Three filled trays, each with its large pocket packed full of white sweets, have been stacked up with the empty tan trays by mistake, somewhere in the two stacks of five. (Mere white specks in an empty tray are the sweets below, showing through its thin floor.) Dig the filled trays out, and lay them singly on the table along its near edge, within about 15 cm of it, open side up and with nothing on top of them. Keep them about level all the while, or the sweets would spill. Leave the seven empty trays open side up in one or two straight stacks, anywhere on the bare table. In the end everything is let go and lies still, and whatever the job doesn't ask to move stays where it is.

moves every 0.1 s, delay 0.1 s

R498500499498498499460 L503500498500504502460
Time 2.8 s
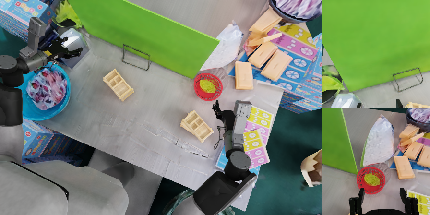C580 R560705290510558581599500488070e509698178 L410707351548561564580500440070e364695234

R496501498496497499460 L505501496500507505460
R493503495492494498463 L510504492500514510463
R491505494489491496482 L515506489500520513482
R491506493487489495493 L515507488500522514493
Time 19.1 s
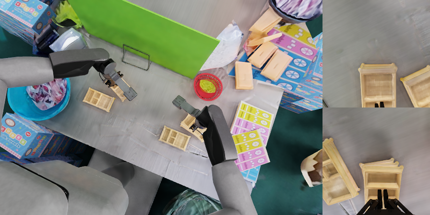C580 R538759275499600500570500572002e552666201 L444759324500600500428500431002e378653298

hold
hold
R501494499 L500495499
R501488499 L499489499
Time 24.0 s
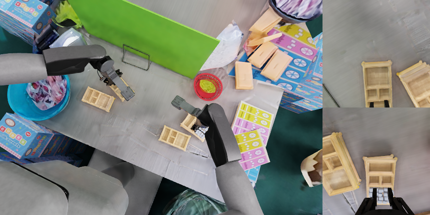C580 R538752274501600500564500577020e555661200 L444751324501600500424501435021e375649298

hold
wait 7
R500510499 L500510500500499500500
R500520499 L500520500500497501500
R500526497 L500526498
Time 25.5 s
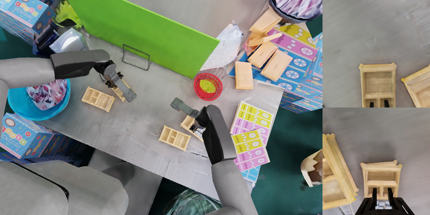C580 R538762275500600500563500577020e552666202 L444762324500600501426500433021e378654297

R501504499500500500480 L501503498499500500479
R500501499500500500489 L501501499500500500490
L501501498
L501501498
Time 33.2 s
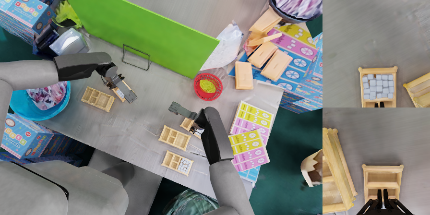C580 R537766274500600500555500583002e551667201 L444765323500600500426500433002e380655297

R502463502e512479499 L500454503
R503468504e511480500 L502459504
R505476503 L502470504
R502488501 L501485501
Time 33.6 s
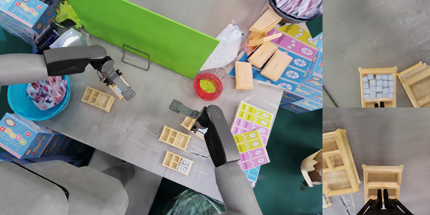C580 R537754274499600500555500583002e555662200 L444751324500600500426500433002e375649298

R501495501 L501494502
hold
hold
hold
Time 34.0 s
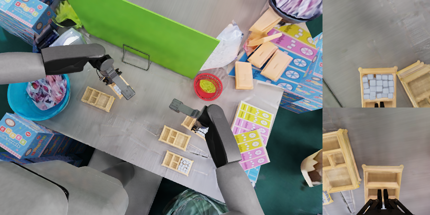C580 R538752274500600501555500583002e556660200 L444749324500600500426500433002e374647298

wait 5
R490500495 L492500492500497500499
R480500490500498500499 L484500485500495500499
R461502482500495500499 L470501470499492500499
R449502476499495500499 L460502460499489500499
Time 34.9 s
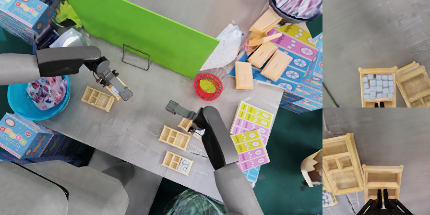C580 R532752272500600501555499584002e555661199 L439748320500600500430500428002e368647297

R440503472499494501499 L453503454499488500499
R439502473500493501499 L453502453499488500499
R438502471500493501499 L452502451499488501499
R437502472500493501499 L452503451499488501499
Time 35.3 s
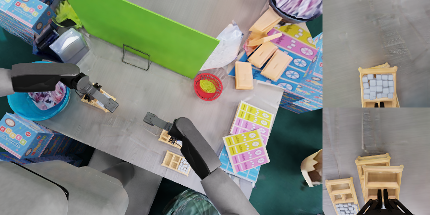C580 R510752261501600500549500587002e553665198 L422748304500600501444501417002e350645288

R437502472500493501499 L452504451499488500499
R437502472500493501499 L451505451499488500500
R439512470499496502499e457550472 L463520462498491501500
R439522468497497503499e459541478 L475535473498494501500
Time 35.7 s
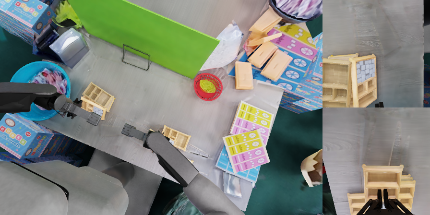C580 R491753253502600503540496592002e545677195 L404750287501600501459502409000e335642276

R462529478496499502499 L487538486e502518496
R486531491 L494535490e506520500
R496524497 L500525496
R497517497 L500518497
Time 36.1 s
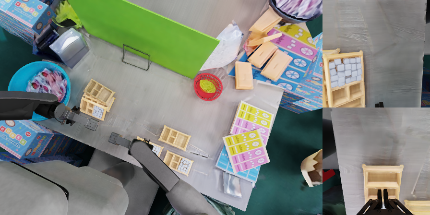C580 R479763247501600500538500592002e533687190 L399763282500600500463500407000e335647273

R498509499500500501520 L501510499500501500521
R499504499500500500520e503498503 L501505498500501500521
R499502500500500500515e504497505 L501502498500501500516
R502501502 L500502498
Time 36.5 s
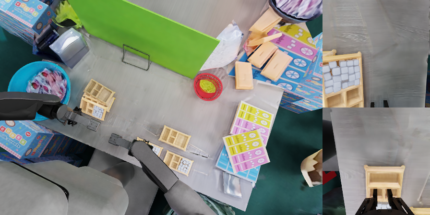C580 R478767246500600499538501592019e532688189 L399766282500600500463500407019e336649274

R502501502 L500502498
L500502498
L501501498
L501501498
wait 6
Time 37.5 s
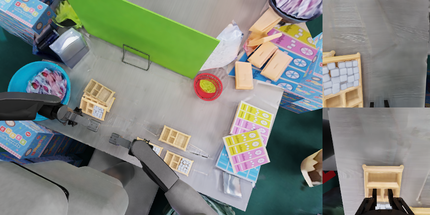C580 R478767246500600500538500592021e533688190 L399767282500600500462500407020e336649274

R500488500 L500498500503499499500
R500477500 L501495501506499497500
R515469510 L501490499511499495500
R530467518 L501487501515499494500
R550474530502500499540 L504484499519500492500
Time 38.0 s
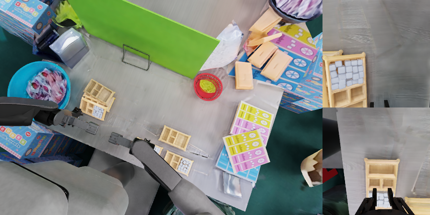C580 R481758247499600498538502593021e537684192 L401764283506599514463515408020e334648271

R557483534502500498540 L506482501523499491500
R559489533501501498537e523474506 L509483499521499491500
R558489532501501499518e521473508 L511486499519499492500
R561488534501501498508 L512488501510499496500
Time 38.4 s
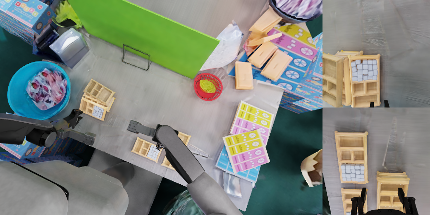C580 R501752259499600499537501593066e547674195 L404756286518587546468549419020e331649266

R561488534 L512491499
R556489531 L513490506
R553489529e511479513 L512491506
R538492521e510480513 L509494504
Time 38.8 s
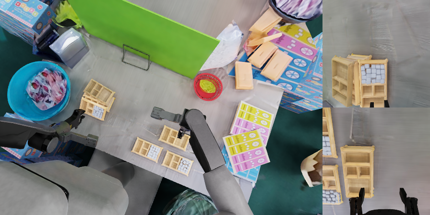C580 R524748272499600500537501593070e552668198 L408753286519585550469553421020e331651266

R530493516 L507495503
R513497507 L503497502
R504499502 L502498502
L501499502
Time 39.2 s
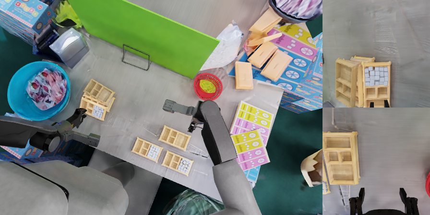C580 R533745278500600500538500592070e554663202 L410752287519585550469553421020e332652266

R498500499 L501499502
R498500499 L501499502
R498500499 L501499501
R498500499 L501499501
R498500499
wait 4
L503509507499501500500
L505518513498501500500
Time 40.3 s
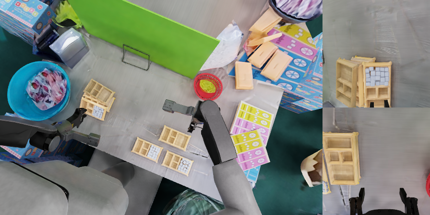C580 R533745277500600500538500593070e554663202 L411752287519585549470553421020e332652267

L504522516
L503522514499500501500
L502517510
L502512509
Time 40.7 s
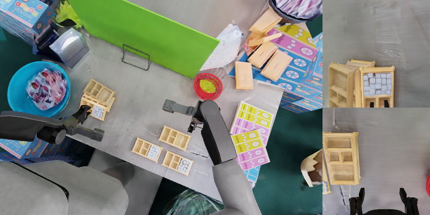C580 R533745277500600500538500593070e554663202 L413760292519586547469551420020e335656269

L501507505500500500480
L500503502500500500480
L499501501500500501490
hold
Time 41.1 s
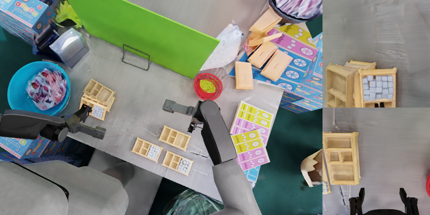C580 R533745277500600500538500593070e554663202 L413762294519586547469551420002e337657269

hold
hold
L498499500497500501499
L498498499494500503499
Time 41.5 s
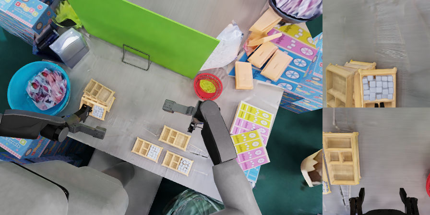C580 R533745277500600500538500593070e554663202 L413762294519587546468550419002e337657270

L498496498490500504499
L499494498487500505499
L498491499483501507499
L498490499481501508499
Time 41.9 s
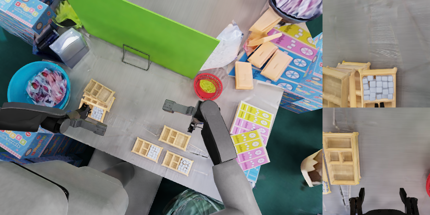C580 R533745277500600500538500593070e554663202 L412762291512595529465532412002e338654273

L499488502480500508499
L500488501479500509499
L501489503490501504499
L501491504
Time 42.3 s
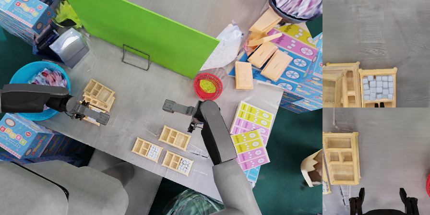C580 R533745277500600500538500593070e554663202 L411758289501600501463501407002e342649280

L497494496
L497494496
L497496497
L498498498
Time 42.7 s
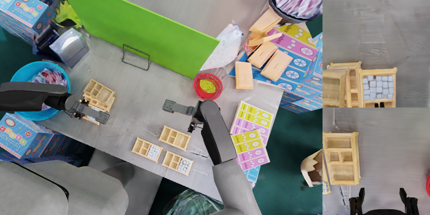C580 R533745277500600500538500593070e554663202 L411755289501600500462501407002e341648280

L498499499
L498499499
L498500499
L498500499
L498500499
L498500499
L498500499
L498500499
hold
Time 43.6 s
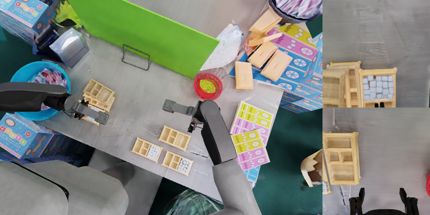C580 R533745277500600500538500593070e554663202 L411755288501600500462501407002e341647280

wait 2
L494507490
L489513480
L485521472
L486525473
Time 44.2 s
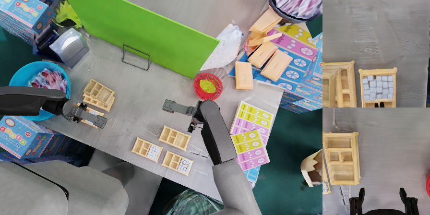C580 R533745277500600500538500593070e554663202 L408758284501600501462502407002e340648278

L491523481
L496519491
L501510498499500501520
L501505499499500501520
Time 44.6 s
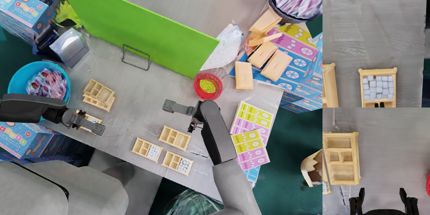C580 R533745277500600500538500593070e554663202 L405766278500600500462500407004e339651277

L501502500500500500515
hold
hold
hold
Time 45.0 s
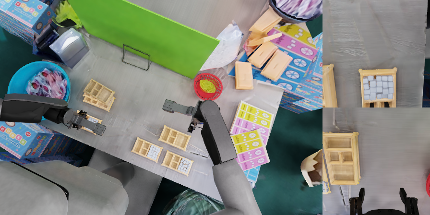C580 R533745277500600500538500593070e554663202 L405766278500600500462500407020e340652277

L501489501
L502477502
L511470523500502499500
L519468542500505499500
L525470559502506499500
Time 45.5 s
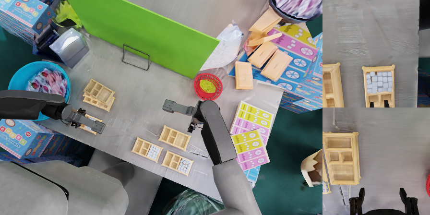C580 R533745277500600500538500593070e554663202 L407758282499600497460497408020e340648278

L529473563503507499500
L528476562503506499500
L527477558502506499500
L520483543502504500500e517500513
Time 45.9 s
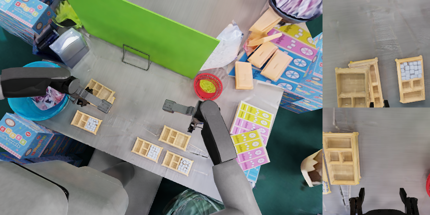C580 R533745277500600500538500593070e554663202 L417748303500600498451498413020e346645286

L515487531502503500500e512502508
L508495512
L503498506
L501499502
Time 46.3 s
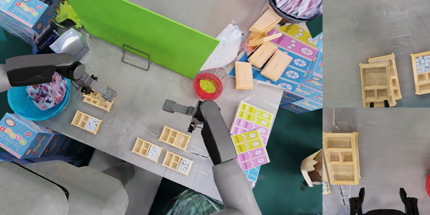C580 R533745277500600500538500593070e554663202 L421744313500600500448500414020e351645289

L501499501
L502499501
L502499501
L501499501
L501499501
L501499501
L501499502
L501499501
L501499501
L501499501
L501499501
L501499501
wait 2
L501510502500499500500
L501520504500498499500
L500525501
L499525499
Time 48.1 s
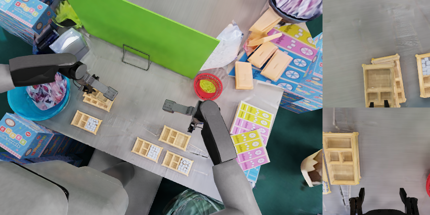C580 R533745277500600500538500593070e554663202 L422749315501600500449501414020e352647289

L499519498
L498515497
L499508498499499501480
L499504497499499501479
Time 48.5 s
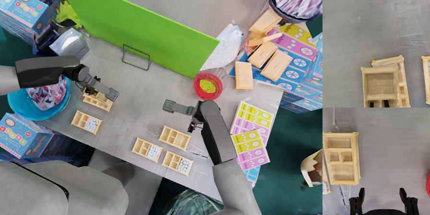C580 R533745277500600500538500593070e554663202 L422755315501600500450501414016e354650289

L499502498500500500490
L499501498
L499501498
L498501499
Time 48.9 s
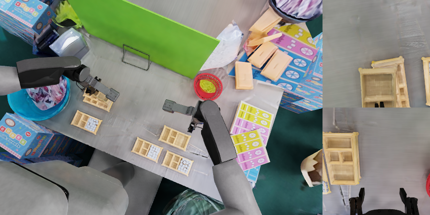C580 R533745277500600500538500593070e554663202 L422756315501600500450500413002e354650290

L498495499
L498489499
L498485500
L499485501
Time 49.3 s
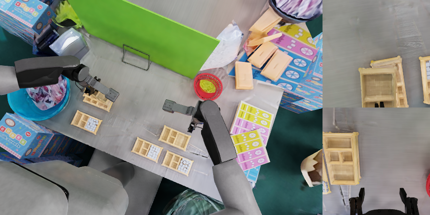C580 R533745277500600500538500593070e554663202 L422753315500600500450500414002e354649289

L499491501
L499497501
hold
hold
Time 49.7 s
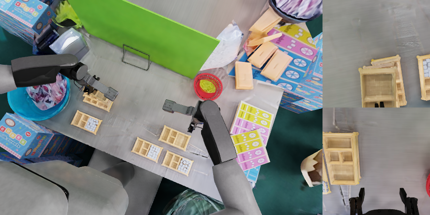C580 R533745277500600500538500593070e554663202 L422750315501600500450500414002e353647289

hold
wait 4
L505501508500499500499
L510503517500498500499
L521505534500497500499
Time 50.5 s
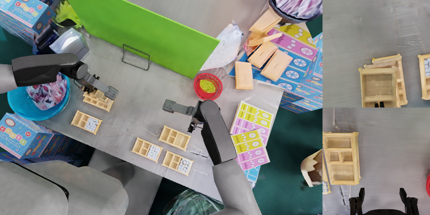C580 R533745277500600500538500593070e554663202 L422750317500600500451500413002e355648290

L527507544500496500499
L525516541501496500499
L520525531500497500499
L511531514
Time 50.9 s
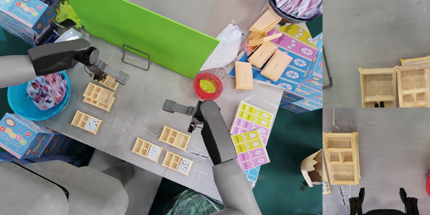C580 R533745277500600500538500593070e554663202 L430755332500600500455500411002e367652295

L505530505
L501523499
L501517498
L502509499500500500520
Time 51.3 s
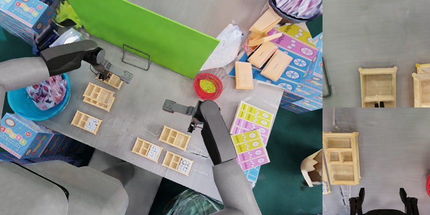C580 R533745277500600500538500593070e554663202 L432765335500600500456500410002e374657295

L502505498500500500520
L501502499500500500515
L501502499
hold
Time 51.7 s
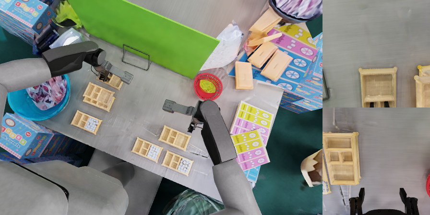C580 R533745277500600500538500593070e554663202 L432766335500600500456500410021e375658295

hold
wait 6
L499488500
L499476499
L490466484500499499500
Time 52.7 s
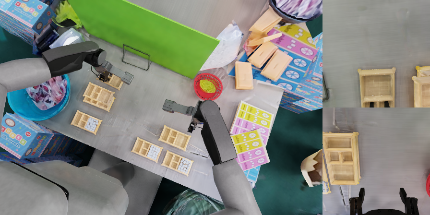C580 R533745277500600500538500593070e554663202 L432764334499600500456499410021e373657294

L480463467500498499500
L473468456500497499500
L473474454500497499500
L480482464
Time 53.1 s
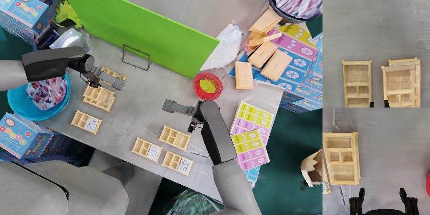C580 R533745277500600500538500593070e554663202 L424752321500600500460500408021e358650292

L486488475
L493494489
L497498496e495503495
Le498504497
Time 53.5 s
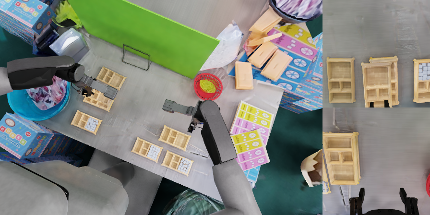C580 R533745277500600500538500593070e554663202 L420748312500600500460500408021e350647288

hold
hold
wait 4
L500510501500498500500
L500520501
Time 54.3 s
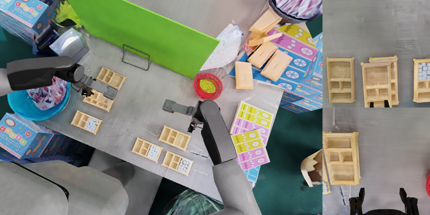C580 R533745277500600500538500593070e554663202 L419748312500600500461500408021e350649287

L500525499
L501525498500499500500
L501520498
L501514498
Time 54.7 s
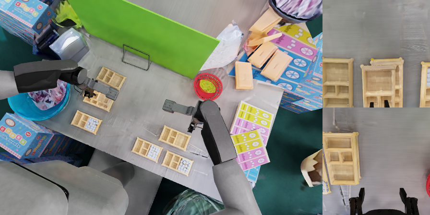C580 R533745277500600500538500593070e554663202 L419757312500600501463501407021e351652287

L502507500500500500479
L501503500500500500479
L501501500500500500490
hold
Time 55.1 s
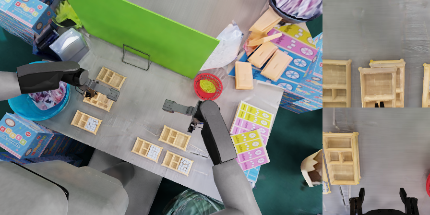C580 R533745277500600500538500593070e554663202 L419759312500600500463500407002e352654287

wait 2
L501493500
L501485500
L501488500
L500495501
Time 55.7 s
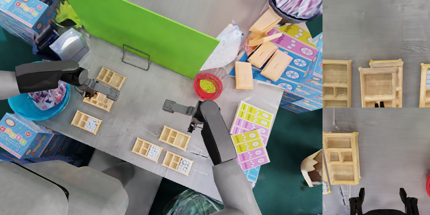C580 R533745277500600500538500593070e554663202 L420757312500600500463500407002e352653287

hold
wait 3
L498501491
L496502481499501500499
L497508483
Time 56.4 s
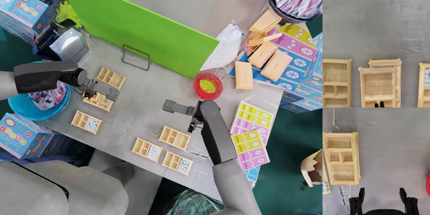C580 R533745277500600500538500593070e554663202 L419756310500600500463500407002e351652286

L497513491
L498511497500500500520
L500506498500500500520
L502503499500500500515
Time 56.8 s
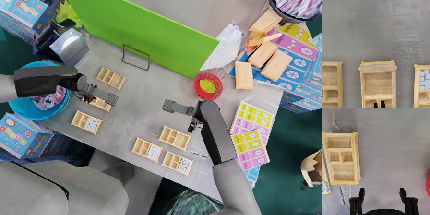C580 R533745277500600500538500593070e554663202 L418759307500600500463500407012e350653285

L502502499
L501501499
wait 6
L501489501
L502477503
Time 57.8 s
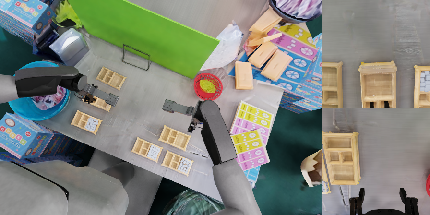C580 R533745277500600500538500593070e554663202 L418759307500600500463500407021e351653286

L514479527500502499500
L524488550501504499500
L530495562502504500500
L530499559501503500500
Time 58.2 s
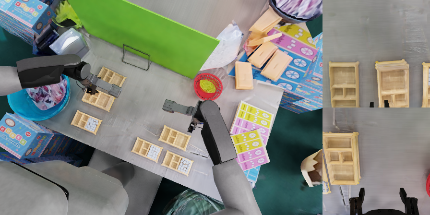C580 R533745277500600500538500593070e554663202 L424753318500600499459499409021e356651290

L522501544501502500500
L514500531
L507500515
L503499506
